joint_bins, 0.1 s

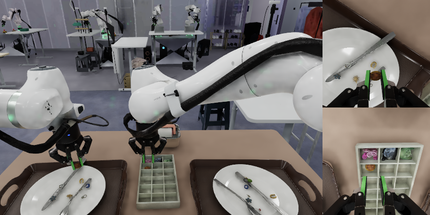R joints 20 35 28 -86 -17 114 50, 512 54 62, 0 0 -100, 2 -100 0, 29. L joints -5 -11 -8 -143 -6 137 -43, 458 298 87, 6 -2 -100, 57 -82 5, 23. Camera -99 -4 572, 90 1 -44, 1 -100 -1

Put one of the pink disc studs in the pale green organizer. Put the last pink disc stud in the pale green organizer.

121 113 128 109 134 134 131 84 124 135 124 137 129 126 129 0
